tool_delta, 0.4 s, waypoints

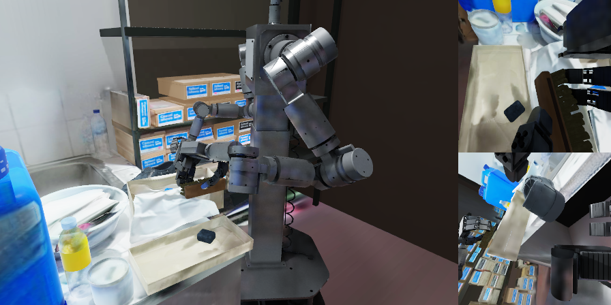R -244 537 1328, -17 0 -99, -14 -99 2, 113, tips -60 -33 151, -97 -161 147, -73 -182 144, -6 -90 64. L -103 418 850, -6 97 -25, -85 9 52, 36, tips -57 87 124, -64 135 124, -37 148 126, -11 105 32. Base. Camera 581, 0 34 94, 100 0 0

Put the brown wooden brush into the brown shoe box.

R500500500500500500501t500499500i500500500m500500500r500500500 L430605477500513484478t500500501i500500500m500500500r500500500 B500500500
